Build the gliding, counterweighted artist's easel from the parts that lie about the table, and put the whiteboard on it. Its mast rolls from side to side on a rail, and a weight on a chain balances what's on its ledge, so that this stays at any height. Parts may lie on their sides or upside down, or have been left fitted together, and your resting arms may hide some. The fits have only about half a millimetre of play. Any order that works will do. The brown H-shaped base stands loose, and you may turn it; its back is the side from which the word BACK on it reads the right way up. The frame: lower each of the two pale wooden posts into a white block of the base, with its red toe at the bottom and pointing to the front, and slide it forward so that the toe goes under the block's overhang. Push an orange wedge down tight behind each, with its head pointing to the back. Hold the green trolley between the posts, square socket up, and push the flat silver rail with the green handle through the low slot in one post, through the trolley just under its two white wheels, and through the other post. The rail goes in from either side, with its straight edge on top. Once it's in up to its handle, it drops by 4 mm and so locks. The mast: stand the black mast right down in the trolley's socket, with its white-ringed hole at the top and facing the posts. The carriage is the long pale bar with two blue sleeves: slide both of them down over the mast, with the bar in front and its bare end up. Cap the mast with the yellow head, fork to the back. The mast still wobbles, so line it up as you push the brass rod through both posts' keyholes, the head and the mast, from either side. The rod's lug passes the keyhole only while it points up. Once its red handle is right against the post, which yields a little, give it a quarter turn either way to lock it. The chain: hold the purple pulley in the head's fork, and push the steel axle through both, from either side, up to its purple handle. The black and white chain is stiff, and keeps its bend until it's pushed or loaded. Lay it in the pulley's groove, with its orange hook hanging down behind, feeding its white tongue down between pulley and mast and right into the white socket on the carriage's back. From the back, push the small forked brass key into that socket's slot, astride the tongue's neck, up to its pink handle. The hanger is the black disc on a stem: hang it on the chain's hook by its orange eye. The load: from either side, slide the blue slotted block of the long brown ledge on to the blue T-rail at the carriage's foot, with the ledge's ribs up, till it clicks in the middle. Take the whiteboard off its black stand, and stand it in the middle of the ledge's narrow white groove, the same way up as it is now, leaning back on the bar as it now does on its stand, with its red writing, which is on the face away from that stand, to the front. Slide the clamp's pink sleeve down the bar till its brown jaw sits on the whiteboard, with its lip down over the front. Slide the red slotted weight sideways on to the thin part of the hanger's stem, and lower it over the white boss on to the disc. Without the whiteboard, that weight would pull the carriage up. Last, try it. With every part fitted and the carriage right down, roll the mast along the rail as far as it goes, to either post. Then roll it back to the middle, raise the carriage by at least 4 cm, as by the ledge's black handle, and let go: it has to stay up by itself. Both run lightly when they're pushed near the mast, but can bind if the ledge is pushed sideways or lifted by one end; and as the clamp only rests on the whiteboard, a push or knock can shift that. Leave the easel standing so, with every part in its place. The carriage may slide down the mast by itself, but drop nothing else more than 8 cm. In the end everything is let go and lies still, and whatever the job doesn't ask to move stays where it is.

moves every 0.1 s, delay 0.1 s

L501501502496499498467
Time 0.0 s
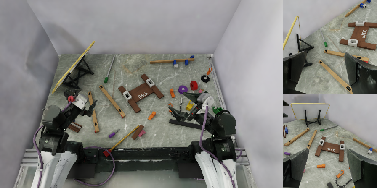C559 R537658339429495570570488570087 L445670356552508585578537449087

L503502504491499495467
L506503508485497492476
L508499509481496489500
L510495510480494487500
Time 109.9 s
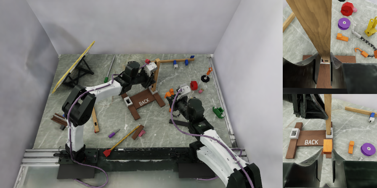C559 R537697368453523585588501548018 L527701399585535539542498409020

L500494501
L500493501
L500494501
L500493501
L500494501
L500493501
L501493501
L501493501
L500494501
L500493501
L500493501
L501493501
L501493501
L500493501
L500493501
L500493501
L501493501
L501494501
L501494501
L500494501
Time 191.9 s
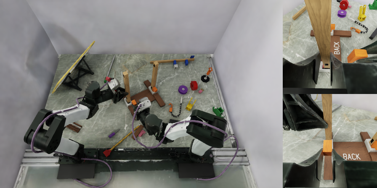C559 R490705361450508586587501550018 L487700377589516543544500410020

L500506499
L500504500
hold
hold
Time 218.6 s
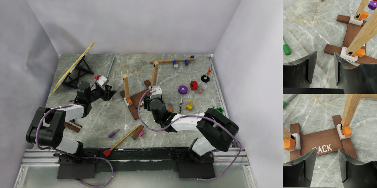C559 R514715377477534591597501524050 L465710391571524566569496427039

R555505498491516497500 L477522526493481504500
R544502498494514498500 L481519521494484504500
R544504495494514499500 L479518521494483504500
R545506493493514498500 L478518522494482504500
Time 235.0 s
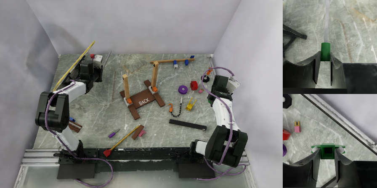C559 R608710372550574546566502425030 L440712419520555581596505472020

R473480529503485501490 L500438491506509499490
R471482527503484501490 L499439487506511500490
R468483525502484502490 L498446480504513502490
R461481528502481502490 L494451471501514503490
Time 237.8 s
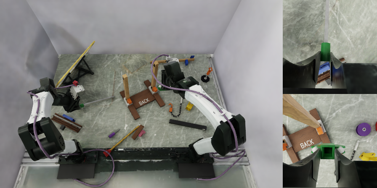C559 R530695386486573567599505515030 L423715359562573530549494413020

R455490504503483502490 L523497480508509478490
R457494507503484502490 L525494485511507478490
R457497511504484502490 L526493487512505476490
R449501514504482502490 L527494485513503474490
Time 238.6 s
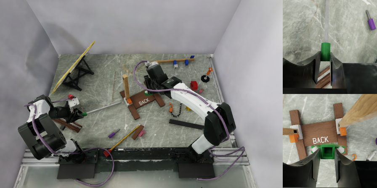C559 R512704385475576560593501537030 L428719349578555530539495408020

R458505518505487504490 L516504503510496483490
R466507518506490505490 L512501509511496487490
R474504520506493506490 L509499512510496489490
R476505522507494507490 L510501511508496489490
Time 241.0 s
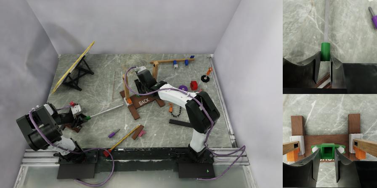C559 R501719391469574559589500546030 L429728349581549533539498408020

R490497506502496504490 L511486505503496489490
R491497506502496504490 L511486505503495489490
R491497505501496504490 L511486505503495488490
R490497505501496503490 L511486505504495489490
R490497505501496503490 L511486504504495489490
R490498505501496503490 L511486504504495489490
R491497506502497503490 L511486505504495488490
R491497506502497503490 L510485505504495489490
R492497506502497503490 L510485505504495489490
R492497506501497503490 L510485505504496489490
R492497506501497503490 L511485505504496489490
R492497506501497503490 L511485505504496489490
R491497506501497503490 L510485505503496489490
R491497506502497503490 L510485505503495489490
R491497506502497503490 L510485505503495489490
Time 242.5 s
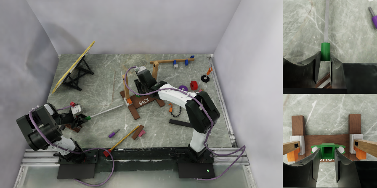C559 R501720391469575559589500546030 L429729349581549533539498408020

R492496506502497503490 L510485505504495489490
R492496506502497503490 L510485505504495489490
R492496506502497503490 L510485505504495489490
R492496506502497503490 L510485505504496489490
R492496506502497503490 L510485505504496489490
R492496506502497503490 L510486505503496489490
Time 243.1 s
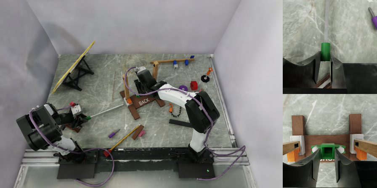C559 R500720391469575559589500546030 L430728349581548533539498408020

R491496506502497503490 L510487504503496490490
R492496506502497503490 L510487504503496490490
R492496505502498503490 L509487504503496490490
R493495505502498503490 L509487504503496490490
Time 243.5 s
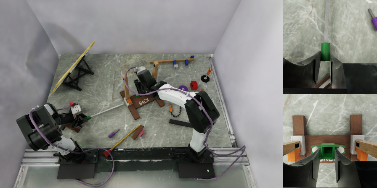C559 R500720391468574559588501547030 L430728349581548534539498408020

R494495505502498503490 L509487504503496490490
R494496505502498502490 L509488504503496490490
R494496504502498502490 L509488504503496491490
R495496504 L508488503502497491490
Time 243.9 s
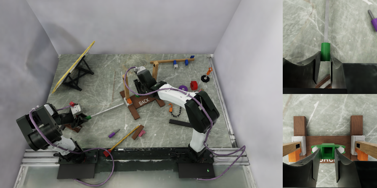C559 R499720391467574559588501548030 L430728349582546534540498408020

R495496504 L507489503502497492490
R495496504 L507489504502497492490
R495496504 L507489504502497492490
R495496504 L507489503502497493490
R496497504 L506489503502497493490
R496497503 L506489503502497493490
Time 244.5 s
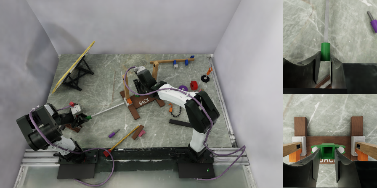C559 R499719392466573559587501548030 L430727350582546535540498408020

R498498503 L506490503502497493490
R499498502 L507490503502497493490
R499498502 L507490503502497493490
R499498502 L507490503502497493490
R499499502 L506490503502497493490
R499498502 L506490504502497493490
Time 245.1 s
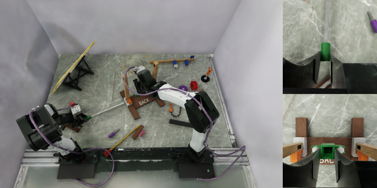C559 R498719392465573559587502549030 L431727350582546535540498408020

R499499502 L506490503502497493490
R499498502 L505491503502498494490
R499498502 L505492503502498494490
R499498502 L505492502501498494490
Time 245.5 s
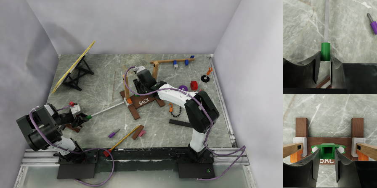C559 R498719392465573559587502549030 L431727350582545535541498409020

R499498502 L505492502501498494490
R499498502 L505492502501498494490
R499498502 L505492502501498494490
R499498502 L505492502501498494490
R499498502 L504493502501499495490
R499497502 L503495501501499497490
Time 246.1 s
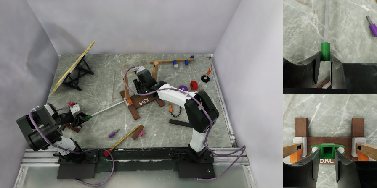C559 R498719392465573559587502549030 L432725350583541537541497409020

R499497502 L502498501
R499497502
R500498501
R500498501
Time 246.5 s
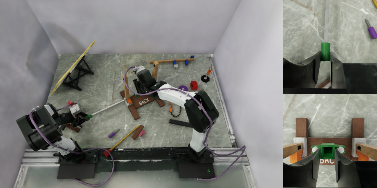C559 R498719392465573559587502549030 L432725350584540537542497409020

R500498501
R500498501 L501500502
L502501505501500502490
R500498501 L502501507
R500498501 L504501508
L502501507
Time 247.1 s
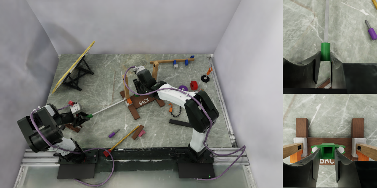C559 R498719392465573559587502549030 L433725351583541537542496409020

L501501505
L499501505
L499501504
L500500504
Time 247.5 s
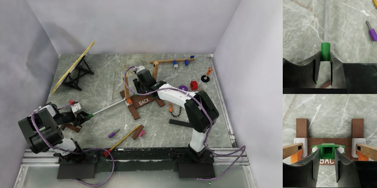C559 R498719392465573559587502549030 L433725351583541538543496410020

L500500503
L500500503
L500500503
L500500503
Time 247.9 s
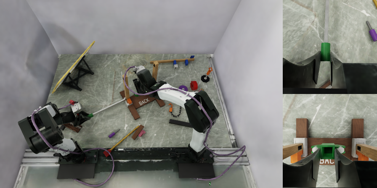C559 R498719392465573559587502549030 L433725352583541538543496410020

L500500503
L500500503
L500500502
hold
hold
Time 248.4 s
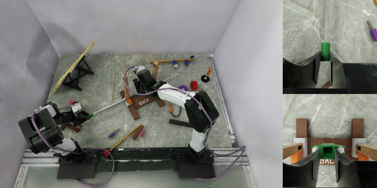C559 R498719392465573559587502549030 L433725352583541538542498409020

hold
hold
hold
hold
hold
L500501500
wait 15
L501500500
L503500500
L504500501
L504500502
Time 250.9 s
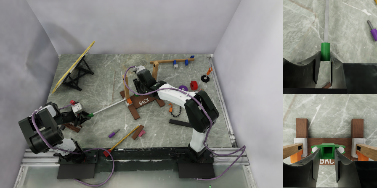C559 R498719392465573559587502549030 L434725352583541537542498409020

L503498503
L504498503
L504498503
L505498503
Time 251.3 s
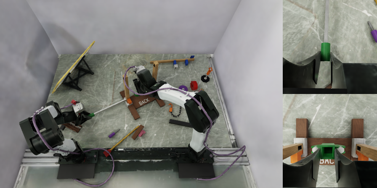C559 R498719392465573559587502549030 L435725353583541537542498409020

L505498503
L505498503
L503498502
L502498501
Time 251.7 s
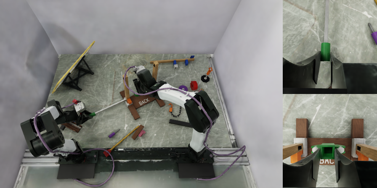C559 R498719392465573559587502549030 L436725354583541537542498409020

L501498501
L500498501
L500498501
L500498501
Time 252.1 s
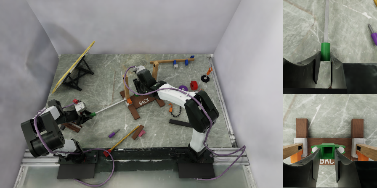C559 R498719392465573559587502549030 L437726354583541537542497409020

L500498501
L500498501
L500498501
L500498501
L500498501
L500498501
L499499501
hold
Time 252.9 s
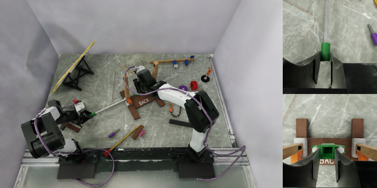C559 R498719392465573559587502549030 L437725354583541538542498409020

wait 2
L502500502
L505499504
L505499504
L506499504
L506500504
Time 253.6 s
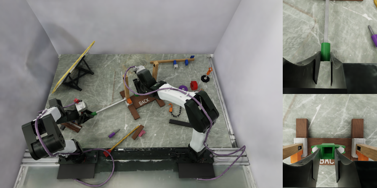C559 R498719392465573559587502549030 L438725354583541538542498409020

L506500503
L506500503
L507500503
L506500503
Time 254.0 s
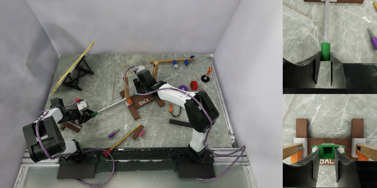C559 R498719392465573559587502549030 L440724355583541538542498409020

L506500504
L507501504
L505502503
L506502503
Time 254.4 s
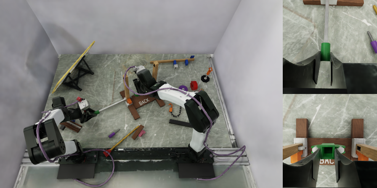C559 R498719392465573559587502549030 L442724356584540538542498409020

L506502503
L505502503
L505502504
L506503504
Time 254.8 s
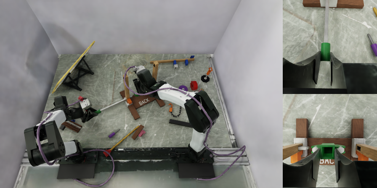C559 R498719392465573559587502549030 L444724357584540538542497409020

L505503503
L503503502
L501503501
L500503501
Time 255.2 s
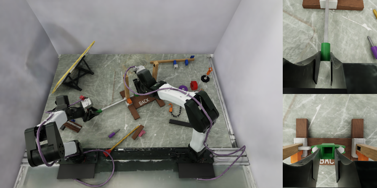C559 R498719392465573559587502549030 L445724358584540538542497409020

L500503501
L499503501
L499503501500500503490
L499503501500500503490
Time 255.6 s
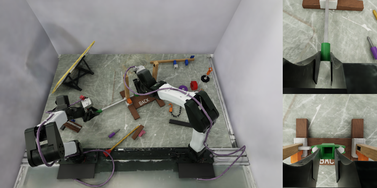C559 R498719392465573559587502549030 L445724358584540538542497409020

L499503501500500503490
L499503501500500503490
L499503501500500503490
L499503501500500503490
L499503501
L499503500
L498503500
L498503499
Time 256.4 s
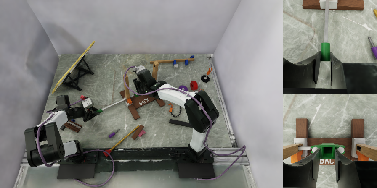C559 R498719392465573559587502549030 L446724358583540538542498409020

L498503499
L498503499
L498503499
L498503499
L498503499
L498503499
L498503499
L498503499
L498503500
L498502500
L498502500
L499502500
L499502500
L499501500
L499501500
hold
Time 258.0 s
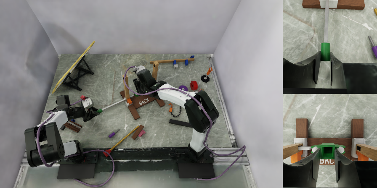C559 R498719392465573559587502549030 L445724358583541538542498409020

hold
R500499501
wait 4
L501500501
L503500502
L504500503
L506500503
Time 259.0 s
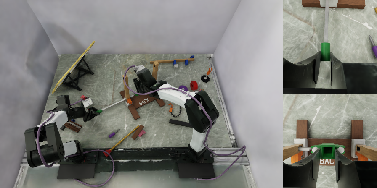C559 R498718393465572560587502549030 L446725358582543537543497410020

L506500504
L507499504
L507499504502501498490
L507499504502501498490
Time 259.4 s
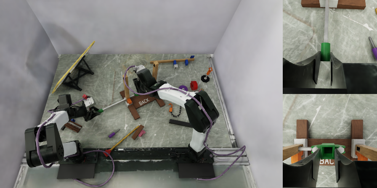C559 R498718393465572560587502549030 L447725359582543537542497410020

L508499504502501498490
L508499505502501498490
L510499505502501497490
L511499505502500497490
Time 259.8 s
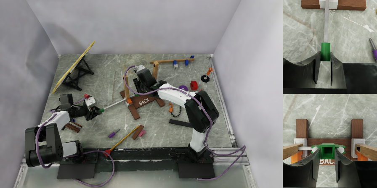C559 R498718392465573559587502549030 L449725360582544537542497409020

L510499505502500497490
L510499505502501497490
L510498506502501497490
L510498506502501497490
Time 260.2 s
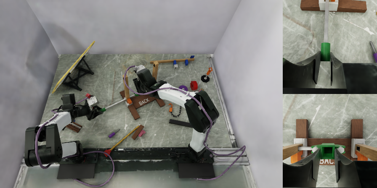C559 R498718392465573559587502549030 L451725361582544537543497410020

L511498506502501497490
L511498506502501497490
L510498506502501497490
L510498506502501497490
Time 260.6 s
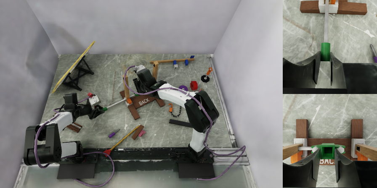C559 R498718392465573559587502549030 L453725362582544537543497410020

L511498506502501497490
L510498506502501497490
L511498506502501497490
L511498506502501497490
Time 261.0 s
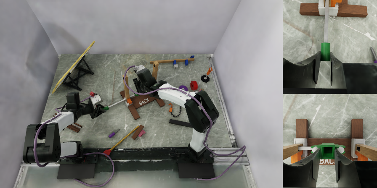C559 R498718392465573559587502549030 L455725363582544537543497410020

L510497506502501497490
L508497505502501497490
L505497504502501497490
L504497503503501497490
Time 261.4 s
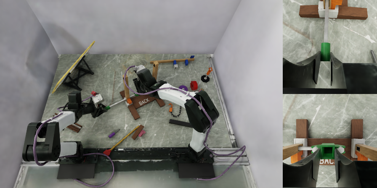C559 R498718392465573559587502549030 L456725364582544537543497410020

L504498503503501497490
L504497503503501497490
L504497503502501497490
L504497503502501497490
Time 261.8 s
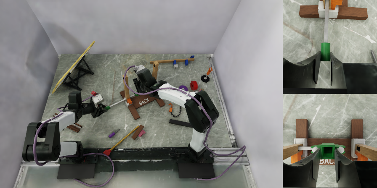C559 R498718392465573559587502549030 L456725364582544537543497410020

L504497503502501497490
L504497503502501498490
L504497503503501498490
L504497503502501497490
L504497503502501497490
L504497503502501497490
L504497503502501497490
L504497503502501497490
L500500500500500500490
hold
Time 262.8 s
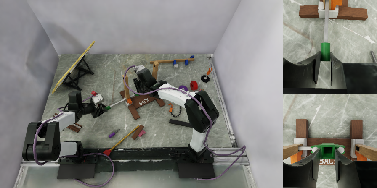C559 R498718393465572560587501549030 L457725364582543538543496410020

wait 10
L503500501
L505500503
L506500503
L500500500
L500500500500500500490
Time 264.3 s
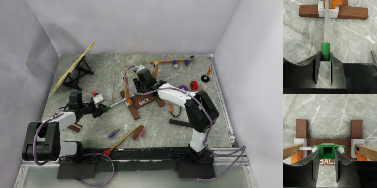C559 R498718393465572560587501549030 L457726364581545538543497410020

L499499499
L500499499
L500499500
L500500500
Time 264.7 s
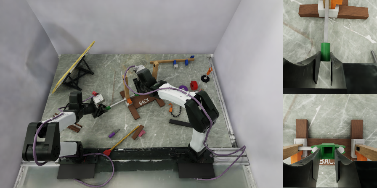C559 R498718393465572560587502549030 L457726364581545537543497410020

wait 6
R500501499
R500502499
R500502499
hold
R501502499
R501502499
R501502499
hold
R501502499
R501502499
hold
hold
hold
hold
L502499501
L503499502500501501490
L504498503
L505498504
L507498505
L509498507
L512498508
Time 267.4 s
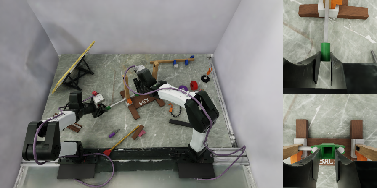C559 R498718393466572560587501549030 L457726364581545537543497410020

L514498509
L515497509
R499502498 L516497508
R497502497 L514496507
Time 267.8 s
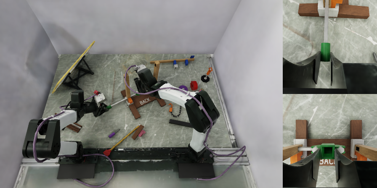C559 R500718394467572561588500547030 L459726366581546537543498410020

R496502496 L515496507
R495503495498499501490 L516495508
R494503495497499502490 L516494507
R494504494497499502490 L514494506
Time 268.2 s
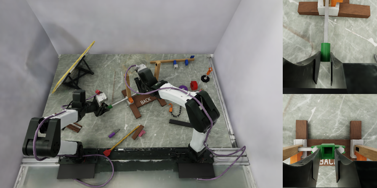C559 R501717395468571562588498547030 L460727366580547537543497410020

R492504493496499502490 L513493505
R492504493496499503490 L513493505
R492504493496499503490 L513493505
R492504493496499503490 L513493505
R492504493496499503490 L512492505
R492504493496499503490 L512493505
R492504493496499503490 L512493505502502498490
R492504493496499503490 L512492505502501498490
R492504493496499503490 L512492505502501498490
R492504493496499503490 L512493505502502498490
R492504493496499503490 L512493505502502498490
R493503494497499502490 L510494504502501499490
R495503496498499502490 L508496503
R497502497 L505497502501501499490
R497502497 L505497502
R498501498499500501490 L503498501500501500490
R500500500500500500490 L501500500
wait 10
L501499500
L500497499
L500496499
L500495499
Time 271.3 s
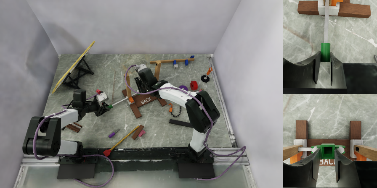C559 R501717395468571563588498547030 L460727367580548537543497410020

L500496499
L500496499
L500496499
L500496499
